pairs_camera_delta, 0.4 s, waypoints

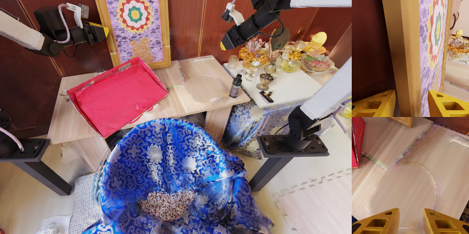R 189 -274 666, -54 23 81, 66 -49 57, 22. L -298 -366 722, 74 -47 48, 67 51 -54, 30. Camera 507, 1 -67 -74

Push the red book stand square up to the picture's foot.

R: position x=-59 y=+17 z=+28 rotation rx=+0.7 ry=-10.6 rz=-7.2 grip=-16 | L: position x=-39 y=+7 z=-23 rotation rx=+0.6 ry=-0.6 rz=-0.8 grip=+1
